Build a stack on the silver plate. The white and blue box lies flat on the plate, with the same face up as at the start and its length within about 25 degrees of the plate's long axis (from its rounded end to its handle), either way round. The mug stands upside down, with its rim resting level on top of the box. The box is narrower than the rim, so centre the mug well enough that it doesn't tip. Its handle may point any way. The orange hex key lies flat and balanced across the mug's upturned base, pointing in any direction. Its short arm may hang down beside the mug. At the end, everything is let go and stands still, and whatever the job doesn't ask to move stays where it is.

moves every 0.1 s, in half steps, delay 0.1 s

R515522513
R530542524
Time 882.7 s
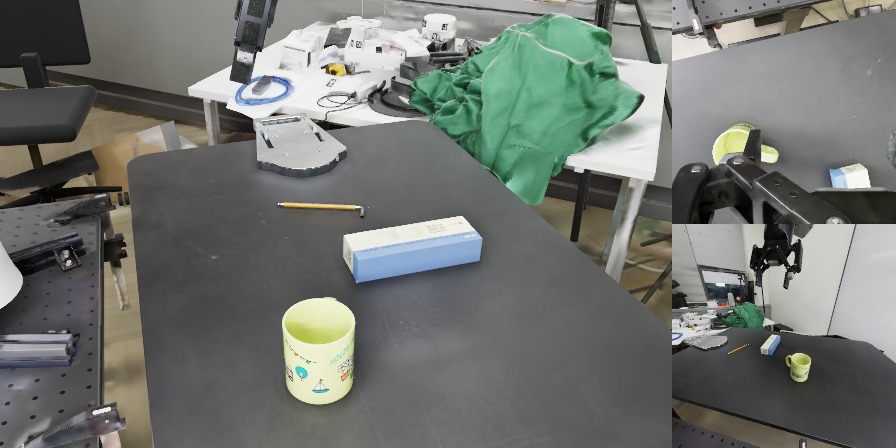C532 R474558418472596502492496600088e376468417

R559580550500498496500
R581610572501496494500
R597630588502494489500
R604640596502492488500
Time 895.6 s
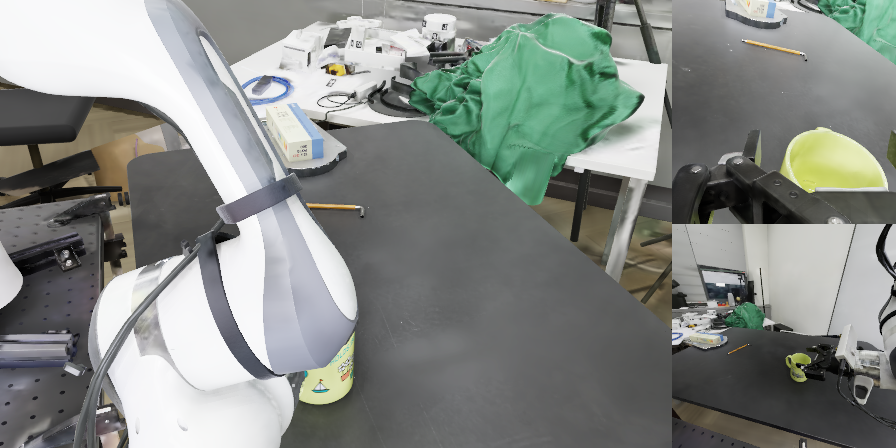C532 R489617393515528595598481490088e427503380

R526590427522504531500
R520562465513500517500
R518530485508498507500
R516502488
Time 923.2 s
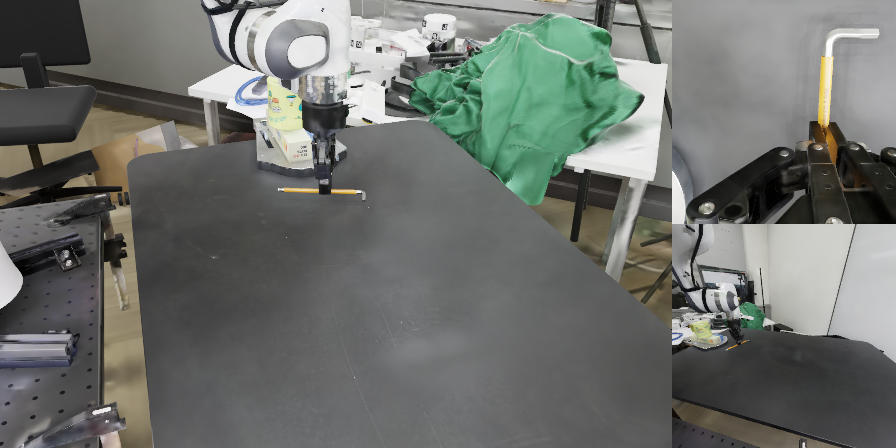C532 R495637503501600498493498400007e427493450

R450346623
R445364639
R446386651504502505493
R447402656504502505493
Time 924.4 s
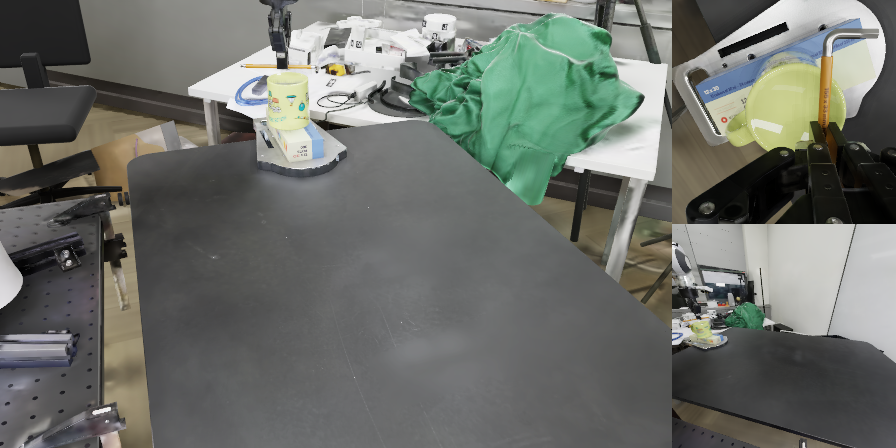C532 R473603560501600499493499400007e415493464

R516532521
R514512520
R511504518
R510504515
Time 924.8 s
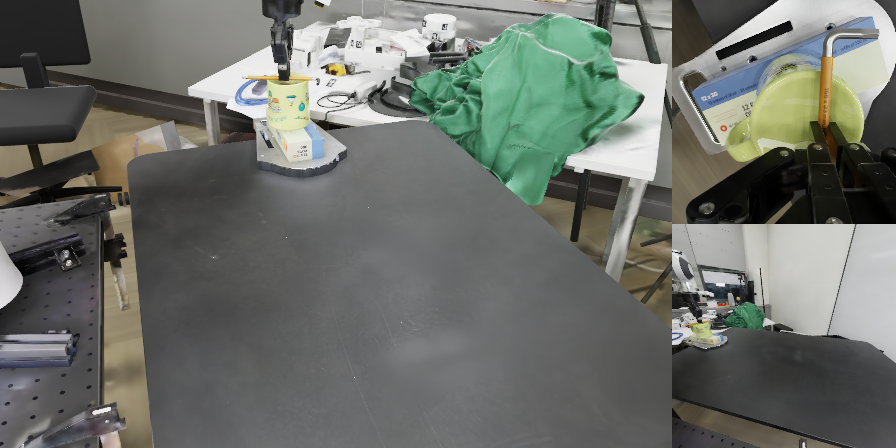C532 R474607561500600498493498400007e417496467

R510504515
R510504515
R508504514
R506504510
R502504508
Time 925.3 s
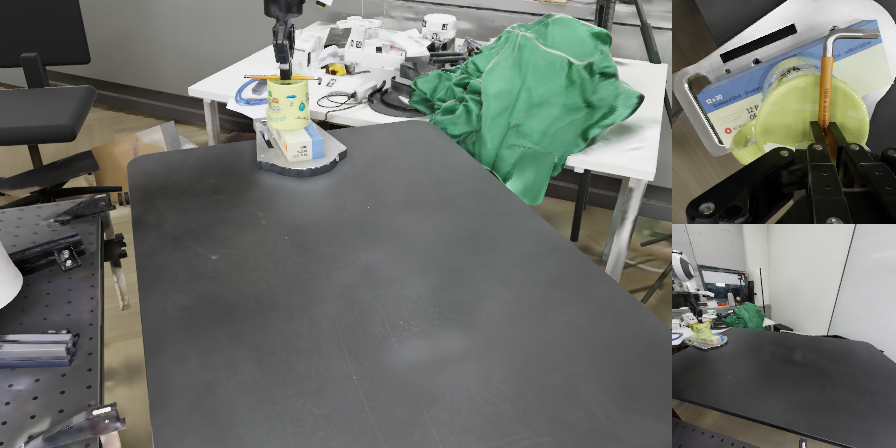C532 R475607562500600499492499400007e418497467

R501504505
R500504504
R498504503
R498504503
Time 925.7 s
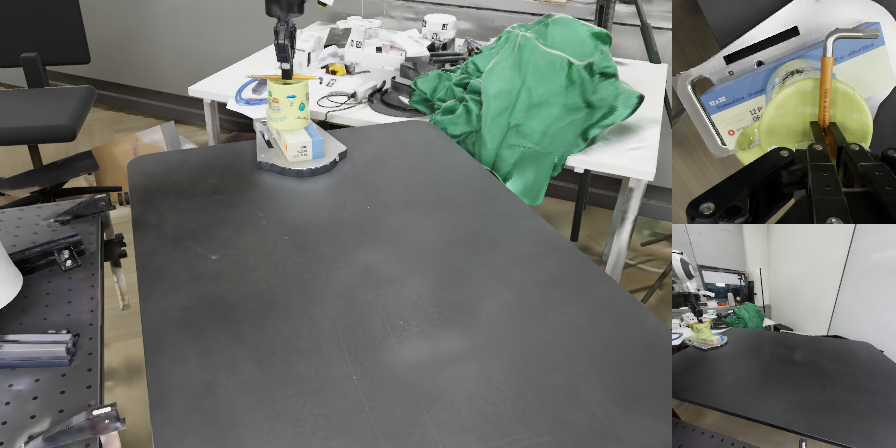C532 R476607562500600499492499400007e418497467

R498504503
R499504502
R497504501
R497502501
R497502501
R497502501
hold
R497502501502498501533
R497502501502498501533
R497502501500498500531
R497500498499500502522
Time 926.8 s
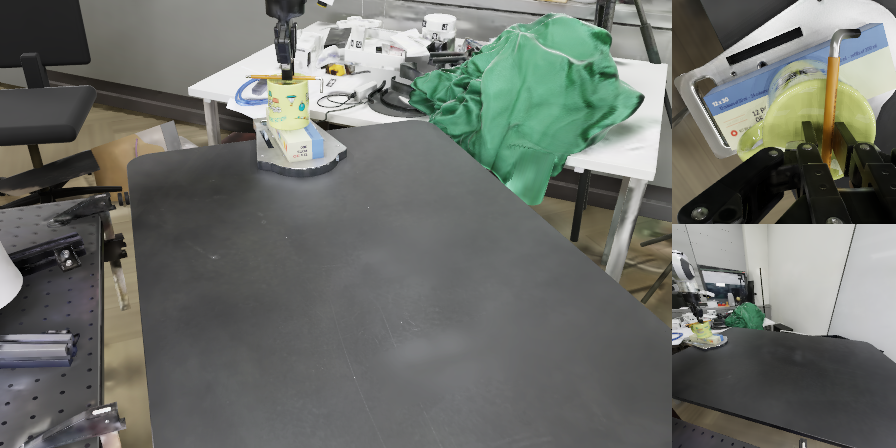C532 R476607563500600500492500400023e418498467

R497478498499500502513
R498456496
R498414496
R499376495
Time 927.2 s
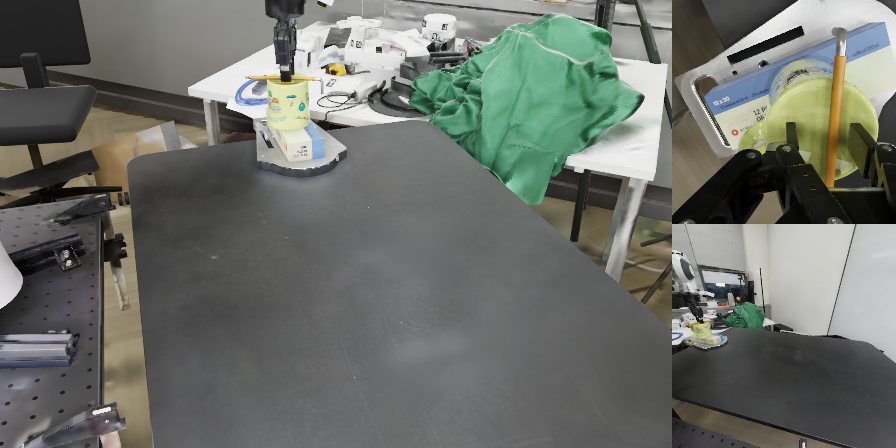C532 R476607564500600500493500400041e418497467

R496362491
R492362486
R489398482
R489434482
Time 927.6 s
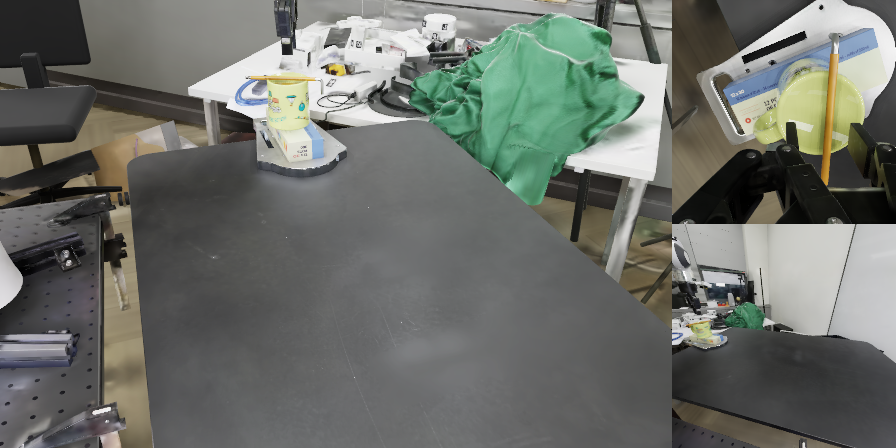C532 R477593565502600501493501400041e416494466

R489462482
R489474482497500505500
R489476482
R491476483
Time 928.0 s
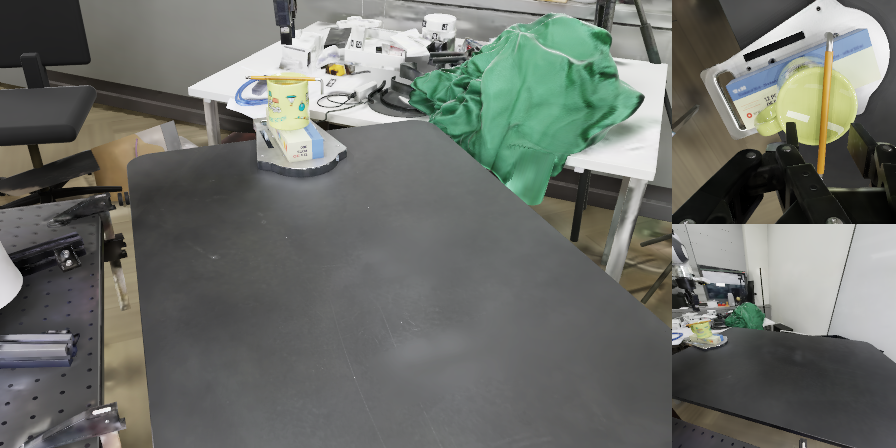C532 R476589565502600500493500400041e415493465

R492474486
R495476488
R500482493
R500492496
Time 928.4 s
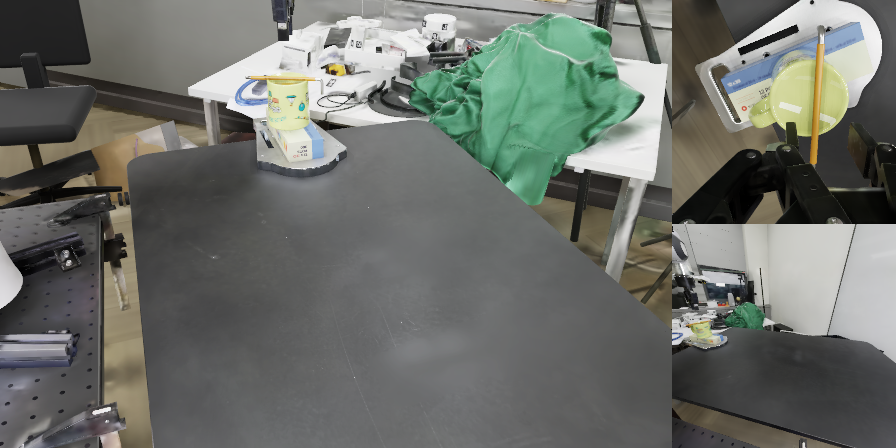C532 R475587563500600499493499400041e414492464

hold
R498506499
R498508499
R498508499
R498508499
R499506502
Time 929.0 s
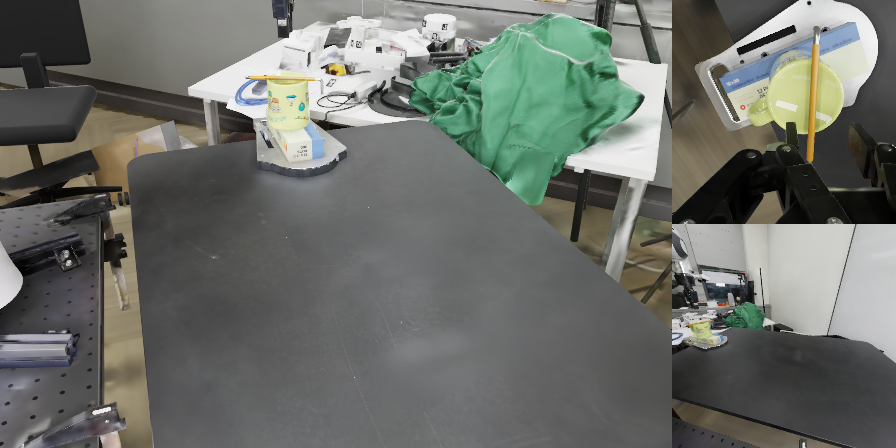C532 R475586562500600499493499400041e414491464

R501504503
R501502503
R502502504
R502502504
R502502504
R502500504
R502500504
R502500504
R502500504
R503500502
hold
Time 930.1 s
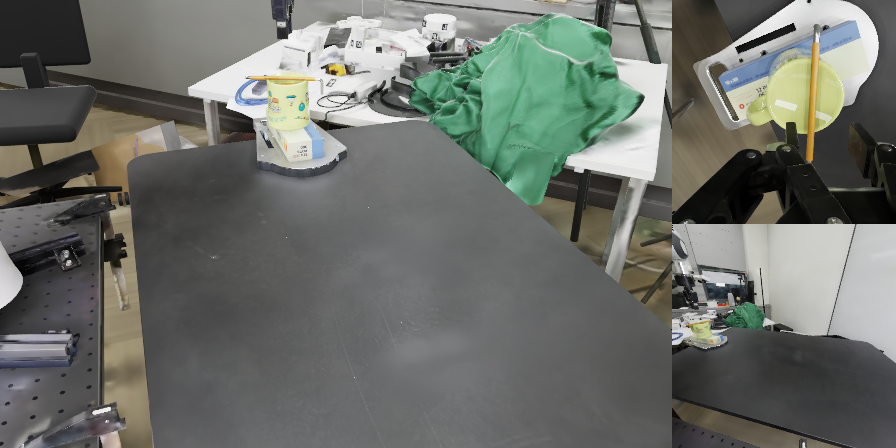C532 R475586562500600499493499400041e414492464

hold
hold
hold
hold
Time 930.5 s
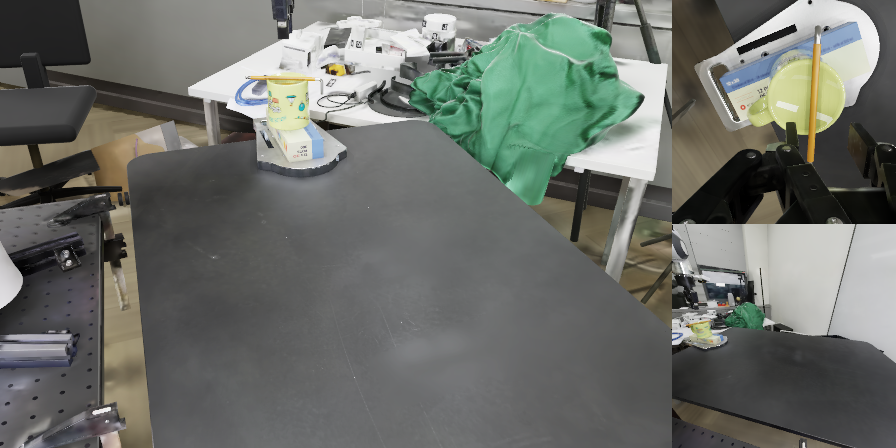C532 R475586563500600500493499400041e414492464

done
